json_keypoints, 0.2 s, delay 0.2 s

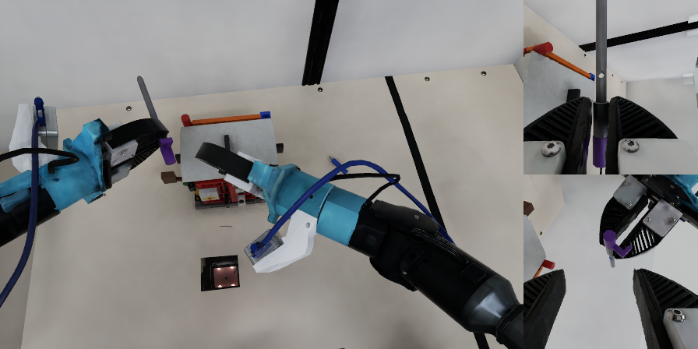R 337 7 262, 60 78 -18, -14 32 94, 59. L 389 91 260, 60 -72 -35, 2 -42 91, 12. Camera 119 -21 686, 41 -5 -91, -13 -99 0
{"right": {"points": [265.9, -86.9, 283.8, 342.8, -5.7, 225.1, 331.8, 19.8, 298.8]}, "left": {"points": [316.7, 176.7, 301.3, 389.6, 83.8, 274.5, 388.9, 97.4, 245.1]}}

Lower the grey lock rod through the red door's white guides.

{"right": {"points": [259.2, -76.6, 282.3, 331.0, 9.7, 223.4, 315.5, 35.7, 299.3]}, "left": {"points": [316.6, 176.7, 301.1, 389.4, 86.4, 268.7, 389.0, 94.8, 250.6]}}
